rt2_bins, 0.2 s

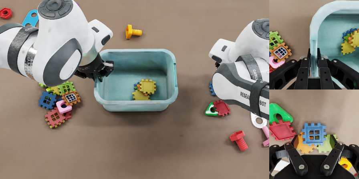R 520 -284 14, -1 0 -100, 98 22 -1, 77. L 489 130 101, 1 -12 -99, 7 -99 12, 14. Camera 150 0 856, 38 2 -93, 6 -100 1

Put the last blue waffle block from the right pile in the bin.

0 128 128 128 128 128 128 30 128 128 128 128 128 128 255
